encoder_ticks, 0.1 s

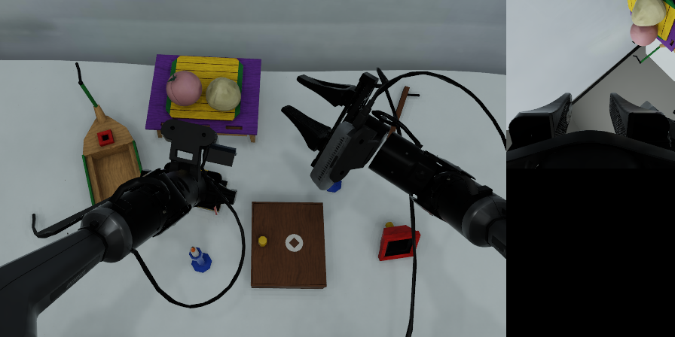R joints 11 119 -67 -51 -57 -16, 472 -29 265, 56 83 -5, -58 35 -74, 41. L joints -29 115 -64 26 20 -41, 401 119 106, 45 -8 -89, 18 98 0, 37. Camera 163 18 791, 36 2 -93, 6 -100 0
2169,3397,1281,1473,1396,1862,41,1721,3359,1316,2344,2278,1587,37

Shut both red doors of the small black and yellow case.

2169,3397,1281,1473,1396,1862,42,1711,3312,1303,2252,2363,1678,48
